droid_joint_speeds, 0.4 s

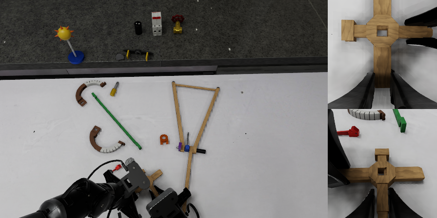R joints 84 110 -23 52 -54 -5, 193 -1 12, 72 48 -50, 56 -83 1, 11. L joints -47 96 -37 -19 17 24, 192 64 16, 19 -28 -94, -82 -57 0, 17. Camera 91 -23 710, 48 -2 -88, -5 -100 0

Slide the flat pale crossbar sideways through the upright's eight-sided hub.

[0.00, 0.00, 0.00, 0.00, 0.00, 0.00, 1.00, -0.04, 0.02, -0.06, 0.20, 0.04, -0.19, 1.00]
